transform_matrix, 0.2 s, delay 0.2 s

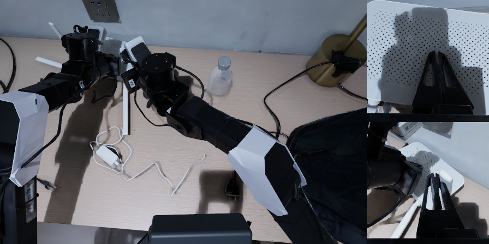R 523 125 157, 81 51 -28, 53 -85 0, 0. L 607 212 49, 77 -15 -62, -19 -98 0, 0. Camera 141 6 687, 37 -1 -93, -2 -100 0
right matrix: 0.233 0.532 0.814 0.523 0.149 -0.847 0.511 0.125 0.961 0.002 -0.277 0.157; gripper: 0.000
left matrix: 0.609 -0.187 0.771 0.607 -0.114 -0.982 -0.148 0.212 0.785 0.002 -0.619 0.049; gripper: 0.000

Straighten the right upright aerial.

right matrix: 0.191 0.515 0.836 0.545 0.125 -0.857 0.499 0.113 0.974 0.010 -0.228 0.158
left matrix: 0.629 -0.190 0.754 0.605 -0.123 -0.982 -0.145 0.214 0.768 -0.001 -0.641 0.039
